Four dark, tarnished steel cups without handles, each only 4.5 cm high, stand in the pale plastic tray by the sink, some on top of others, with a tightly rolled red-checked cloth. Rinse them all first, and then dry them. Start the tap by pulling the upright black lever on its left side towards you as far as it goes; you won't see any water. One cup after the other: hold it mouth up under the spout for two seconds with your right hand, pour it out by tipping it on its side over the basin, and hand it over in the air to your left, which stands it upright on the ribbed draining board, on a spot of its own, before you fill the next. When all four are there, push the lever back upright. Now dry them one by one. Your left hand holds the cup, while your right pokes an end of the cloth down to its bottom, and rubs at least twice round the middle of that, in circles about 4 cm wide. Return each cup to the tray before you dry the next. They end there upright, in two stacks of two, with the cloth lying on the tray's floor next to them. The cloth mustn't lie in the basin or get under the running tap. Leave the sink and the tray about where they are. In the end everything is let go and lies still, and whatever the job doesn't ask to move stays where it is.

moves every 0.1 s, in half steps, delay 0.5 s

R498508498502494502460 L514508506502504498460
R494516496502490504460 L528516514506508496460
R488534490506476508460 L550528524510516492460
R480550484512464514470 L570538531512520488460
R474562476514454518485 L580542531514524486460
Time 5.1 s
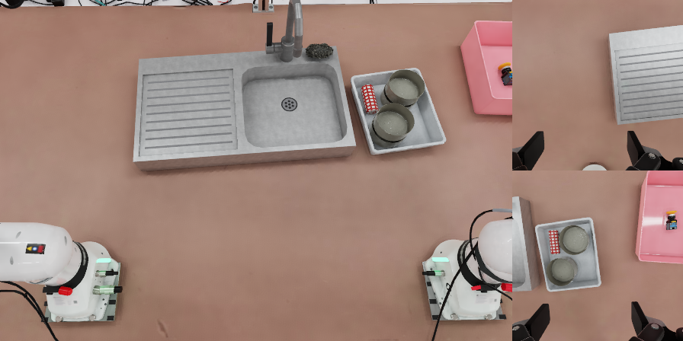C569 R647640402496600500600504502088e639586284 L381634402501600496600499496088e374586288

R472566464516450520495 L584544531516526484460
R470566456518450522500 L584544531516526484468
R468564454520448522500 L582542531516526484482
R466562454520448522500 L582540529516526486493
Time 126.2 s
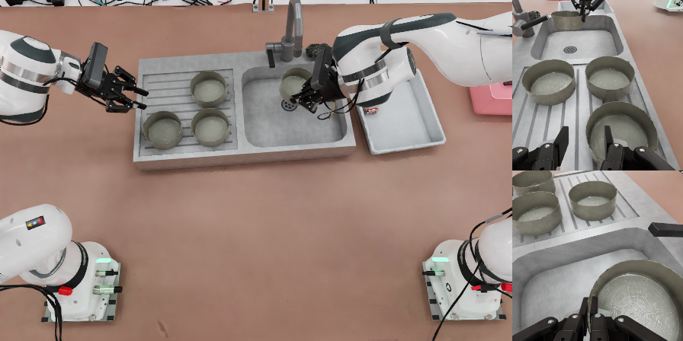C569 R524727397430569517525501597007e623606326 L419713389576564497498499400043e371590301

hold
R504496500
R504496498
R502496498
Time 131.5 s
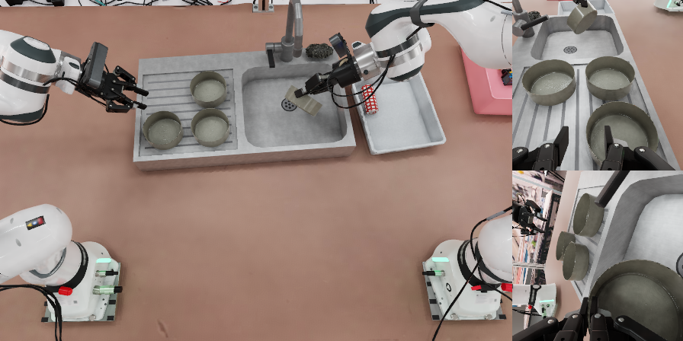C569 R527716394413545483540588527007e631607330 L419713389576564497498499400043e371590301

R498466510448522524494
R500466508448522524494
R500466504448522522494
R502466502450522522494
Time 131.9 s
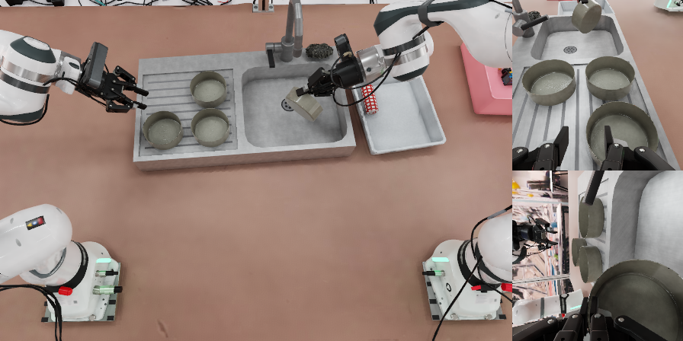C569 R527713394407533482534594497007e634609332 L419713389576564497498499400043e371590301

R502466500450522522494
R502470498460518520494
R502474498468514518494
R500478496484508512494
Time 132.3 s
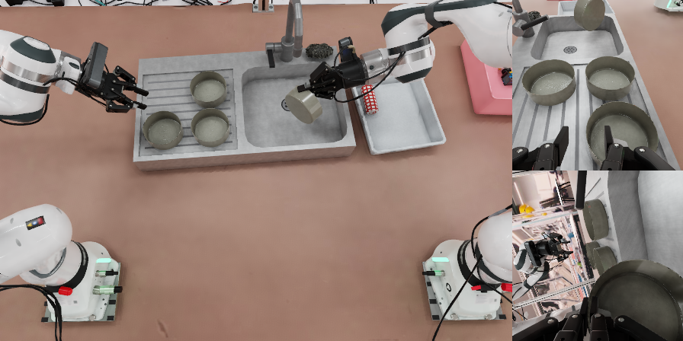C569 R528710395404523484527593473007e636611333 L419713389576564497498499400043e371590301

R498482494498504510494
R494484486516496506494
R494486476528488502494
R494488466540482498494
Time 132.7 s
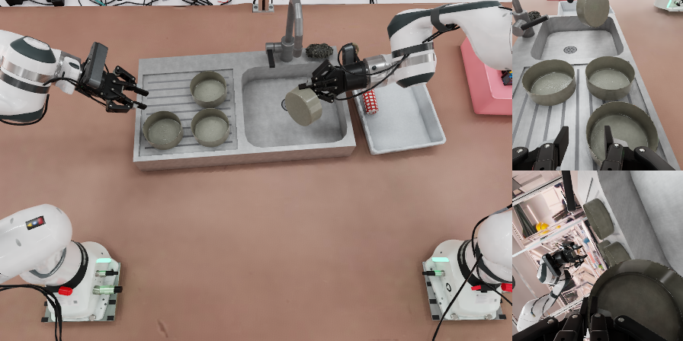C569 R528708395402514487519586453007e638611334 L419713389576564497498499400043e371590301

R496490460546476494494
R496490460552476490494
R494490460554476488494
R492492458554476488494
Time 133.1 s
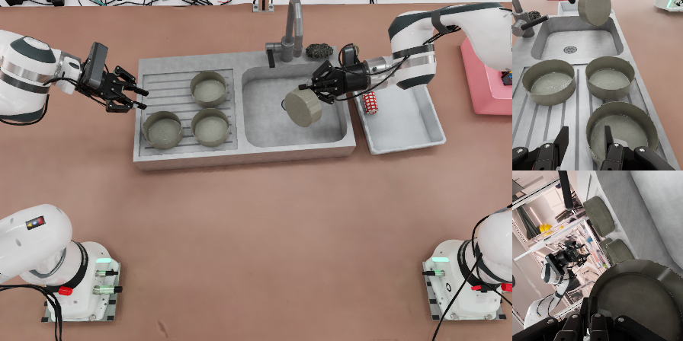C569 R527708393402514486518588456007e638611334 L419713389576564497498499400043e371590301

R492494454554474486494
R492496452554474486494 L516500500
R494498452554474486494 L532496500
R492500452554474488494 L558494499
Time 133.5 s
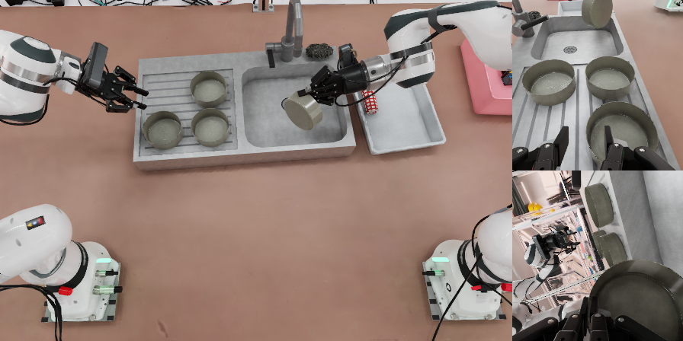C569 R527708389405521478525594478007e637610332 L419713389576564497498499400042e371590301

R492502452554474488494 L582490501
R490502452554474488494 L596486503500498500500
R488504452554474486494 L602484505
R486504454554472486494 L602484505
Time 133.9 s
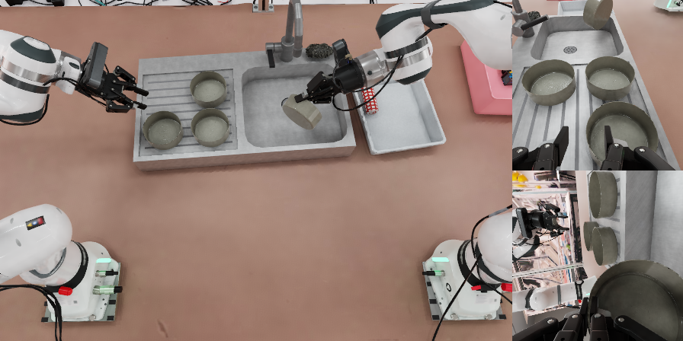C569 R524708384409533473532594506007e634606328 L419713389576564497497499400042e371590301

R486504454554472486494 L598484505500494500500
R484504456554472488494 L596484505500494500500
R482504458554472488494 L596484505500494498500
R480506458554472488494 L598484507500494498500
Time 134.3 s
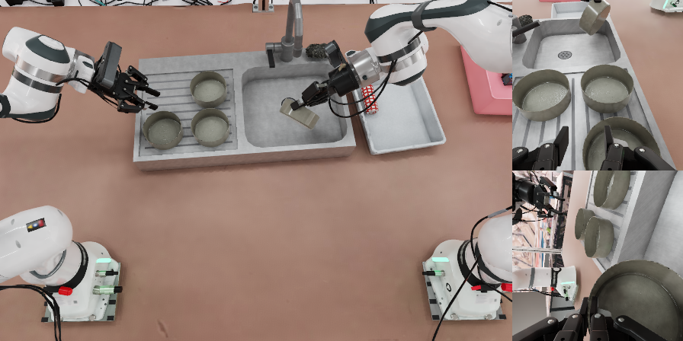C569 R521710378415545471535588533007e630602324 L431712388576565494494499400042e373590301

R478506458554472488494 L598486507500492498500
R476508460554472486494 L598488507500492498500
R476508462554472486494 L600488505498494496500
R474508464554472486494 L600488505498494496500
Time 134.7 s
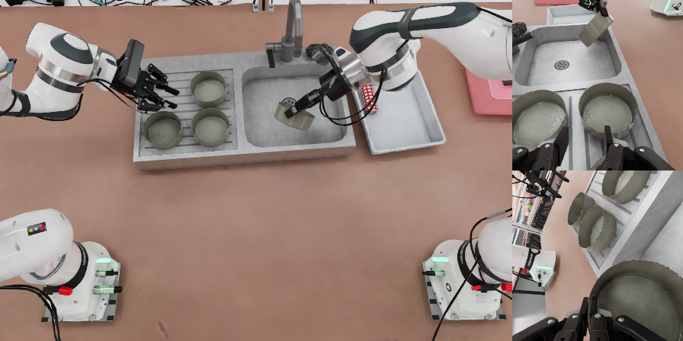C569 R517711373422557474535574558007e626600318 L445710387575566494493499400042e377590301

R472508464552472488494 L600488507498494496500
R470508466552472488494 L600488509498494496500
R470510468550472488494 L600488507498494496500
R472508472546474488494 L600488507498492496500
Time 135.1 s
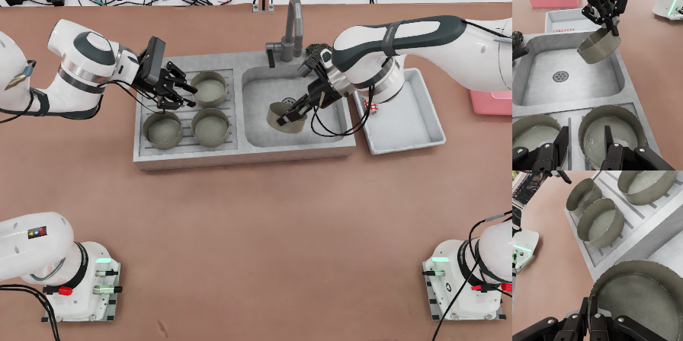C569 R511713369430568480530554579007e622598314 L458708387574567494492500400042e379590302

R476508474540476490494 L600490505498494496500
R478508478536480492494 L600500503498494496500
R482510482532482492494 L600508503498494496500
R488512488528484492494 L594524503496494498500
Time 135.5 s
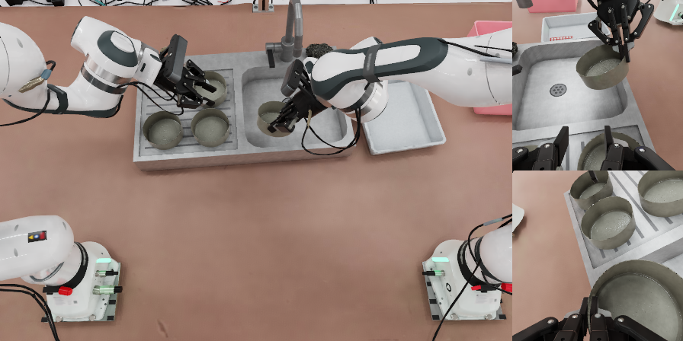C569 R505715365436576490522530593007e617597311 L472706387574567494491500400042e381591305

R490514490524486492494 L590536503496494498500
R496514496516490494494 L564530505496494498500
R502512500508494496494 L554534506498496498500
R506510502 L546530506
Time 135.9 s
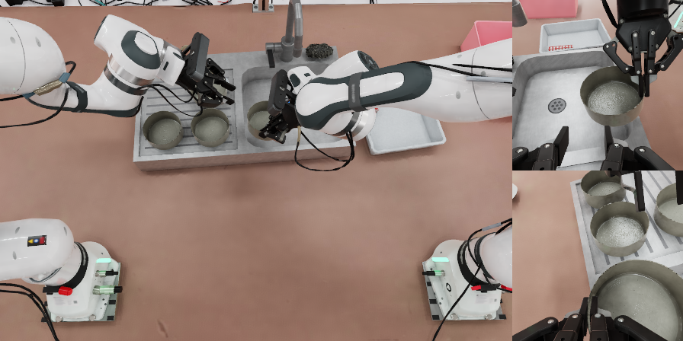C569 R499716361440580499512510599007e613597309 L487705386575566494492501400042e384594311

R508510504 L536522504
R508510504 L536522502
R506510502 L534520500
R506510502 L526516500
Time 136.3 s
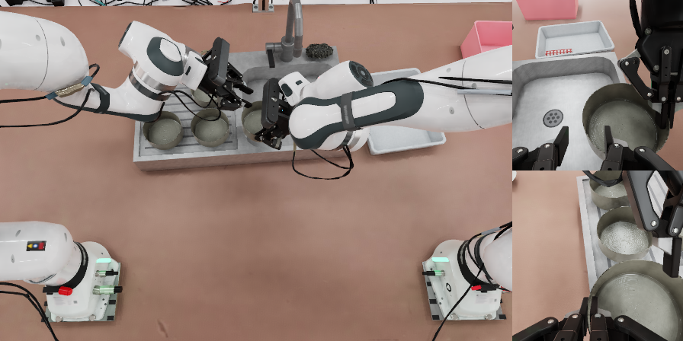C569 R497716359442581503507502600007e612597308 L496710386575566494493499400042e386598318

R506510500 L524514500
R506510500 L522514500
R506510500 L522514500
R506510500 L522514500
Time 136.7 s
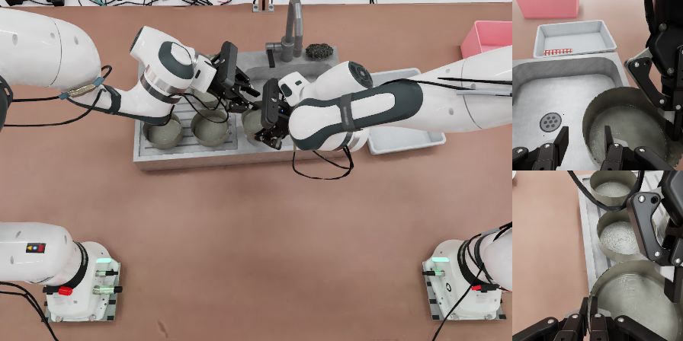C569 R497716360442582503508502600007e611597308 L500713387575565494493499400042e388601322

R506510500 L524514500
R506508500 L522514500
R504506500 L518510500
R500504500 L512506500
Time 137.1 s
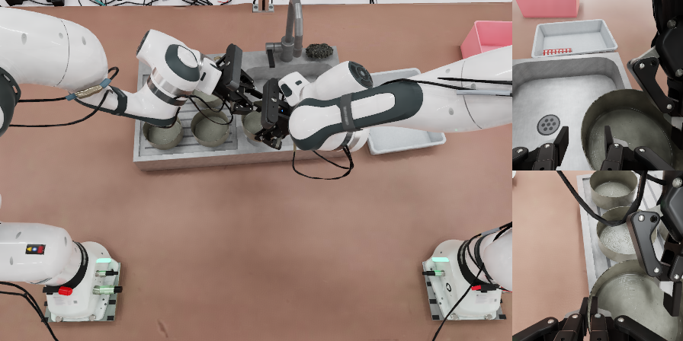C569 R497716360442582503508502600007e611597308 L502715386575565494494498400042e389602324

L508504502
L506502502
L506500500
L506502500
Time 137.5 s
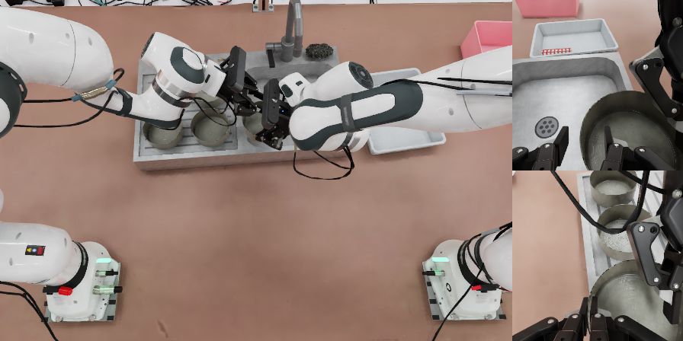C569 R498717360443582503507502600007e611597308 L505717386576565494494498400042e390604326

L504502500
L504502500
L504502500
L504502500
L504502500
L506502498
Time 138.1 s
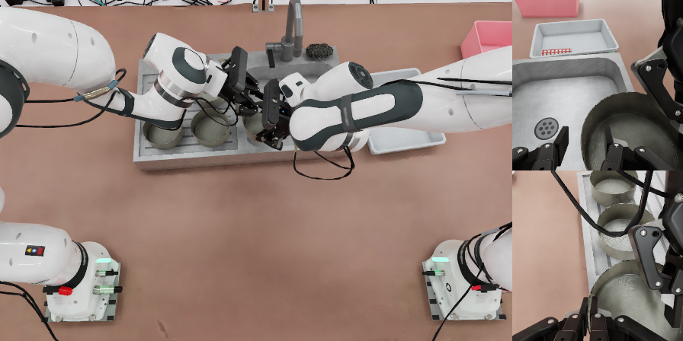C569 R498717360443582503507501600007e611597308 L505717387576565494494498400042e390604326

L506502498
L504500498
hold
hold
hold
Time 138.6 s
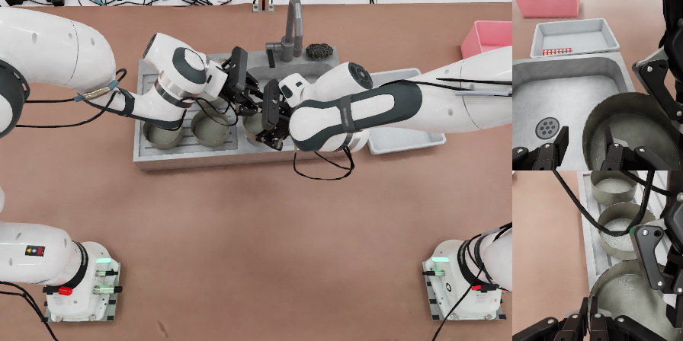C569 R498717360443582503507501600007e611597308 L505718387575565495494499400042e390605326

L502498500500498500460
L502498500500498500460
L502498498498500498460
L500500498498500498474
L500500500498500498489
